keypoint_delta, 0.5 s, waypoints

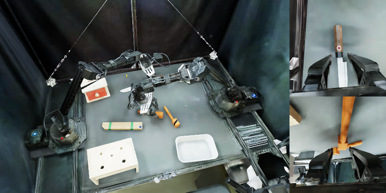R 64 858 550, 54 83 -14, 23 1 97, 41. L 35 853 834, 37 92 17, 40 1 -92, 40. Camera 905, -1 79 61, 100 1 0

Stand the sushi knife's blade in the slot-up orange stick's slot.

R499492500496500496500500504 L500500500501500495497500503
